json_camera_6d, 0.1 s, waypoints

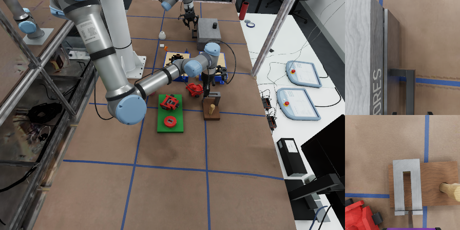R 199 -143 1133, 2 57 82, -4 82 -57, 65. L 172 -766 1613, 23 57 79, -97 10 21, 42. Camera 986, 1 -58 -82
{"right": {"position": [0.199, -0.143, 1.133], "rotation": [0.999, 0.016, -0.039, -0.035, 0.821, -0.569], "gripper": 0.065}, "left": {"position": [0.172, -0.766, 1.613], "rotation": [-0.039, 0.813, -0.581, -0.973, 0.101, 0.207], "gripper": 0.042}}

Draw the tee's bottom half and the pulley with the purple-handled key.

{"right": {"position": [0.201, -0.144, 1.135], "rotation": [1.000, -0.001, -0.025, -0.013, 0.819, -0.573], "gripper": 0.024}, "left": {"position": [0.171, -0.767, 1.614], "rotation": [-0.041, 0.810, -0.585, -0.971, 0.105, 0.213], "gripper": 0.042}}
